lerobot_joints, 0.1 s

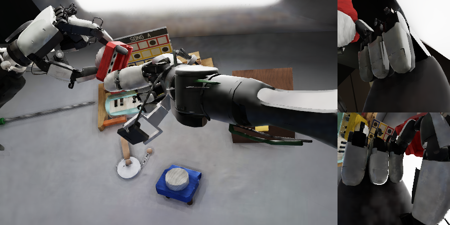R joints -17 -76 60 -60 -33 103, 445 104 205, 27 92 28, -74 2 67, 10, tips 40 91 66, 42 55 72, 22 76 5, 36 77 -8, 48 76 -26. L joints 43 -69 98 23 -81 8, 490 133 224, -30 -92 -25, 62 -39 68, 42, tips 37 -100 66, 37 -31 69, 23 -70 6, 37 -68 -8, 51 -65 -21. Camera 6 -211 719, 56 29 -77, 20 -96 -22
{"right_j1.pos": -17.1, "right_j2.pos": -76.1, "right_j3.pos": 60.5, "right_j4.pos": -59.6, "right_j5.pos": -32.5, "right_j6.pos": 102.5, "right_grip.pos": 11, "right_thumb_x.pos": 39.7, "right_thumb_y.pos": 91.2, "right_thumb_z.pos": 66.1, "right_index_x.pos": 42.0, "right_index_y.pos": 55.0, "right_index_z.pos": 72.2, "right_middle_x.pos": 22.4, "right_middle_y.pos": 76.3, "right_middle_z.pos": 5.4, "right_ring_x.pos": 35.6, "right_ring_y.pos": 77.0, "right_ring_z.pos": -7.9, "right_little_x.pos": 47.8, "right_little_y.pos": 75.8, "right_little_z.pos": -25.9, "left_j1.pos": 43.1, "left_j2.pos": -69.4, "left_j3.pos": 98.1, "left_j4.pos": 23.4, "left_j5.pos": -80.8, "left_j6.pos": 8.4, "left_grip.pos": 43, "left_thumb_x.pos": 36.6, "left_thumb_y.pos": -100.1, "left_thumb_z.pos": 66.3, "left_index_x.pos": 36.7, "left_index_y.pos": -31.5, "left_index_z.pos": 69.0, "left_middle_x.pos": 23.1, "left_middle_y.pos": -69.9, "left_middle_z.pos": 5.6, "left_ring_x.pos": 37.4, "left_ring_y.pos": -68.1, "left_ring_z.pos": -8.4, "left_little_x.pos": 50.8, "left_little_y.pos": -65.4, "left_little_z.pos": -21.1}

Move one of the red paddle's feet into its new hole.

{"right_j1.pos": -17.4, "right_j2.pos": -76.1, "right_j3.pos": 60.3, "right_j4.pos": -60.3, "right_j5.pos": -32.2, "right_j6.pos": 103.5, "right_grip.pos": 0, "right_thumb_x.pos": 39.7, "right_thumb_y.pos": 91.3, "right_thumb_z.pos": 66.1, "right_index_x.pos": 42.0, "right_index_y.pos": 54.9, "right_index_z.pos": 72.2, "right_middle_x.pos": 22.4, "right_middle_y.pos": 76.3, "right_middle_z.pos": 5.4, "right_ring_x.pos": 35.6, "right_ring_y.pos": 77.0, "right_ring_z.pos": -7.9, "right_little_x.pos": 47.9, "right_little_y.pos": 75.8, "right_little_z.pos": -25.9, "left_j1.pos": 43.1, "left_j2.pos": -70.1, "left_j3.pos": 98.9, "left_j4.pos": 24.1, "left_j5.pos": -81.6, "left_j6.pos": 7.3, "left_grip.pos": 0, "left_thumb_x.pos": 36.6, "left_thumb_y.pos": -100.3, "left_thumb_z.pos": 66.3, "left_index_x.pos": 36.7, "left_index_y.pos": -31.4, "left_index_z.pos": 69.0, "left_middle_x.pos": 23.1, "left_middle_y.pos": -69.9, "left_middle_z.pos": 5.6, "left_ring_x.pos": 37.4, "left_ring_y.pos": -68.1, "left_ring_z.pos": -8.4, "left_little_x.pos": 50.8, "left_little_y.pos": -65.4, "left_little_z.pos": -21.2}
